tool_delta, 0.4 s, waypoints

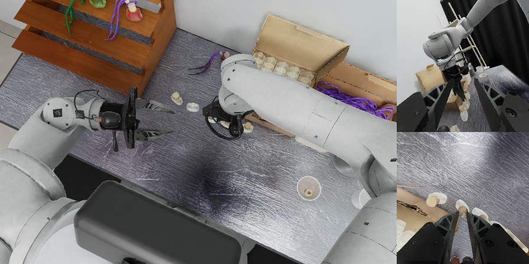R 85 770 219, 0 100 0, -100 0 -9, 18. L -66 634 177, 99 -6 -10, -7 38 -92, 47. Camera 823, 0 97 23, 100 0 0

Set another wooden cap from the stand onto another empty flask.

R500500500500500500515 L500500500500500500501
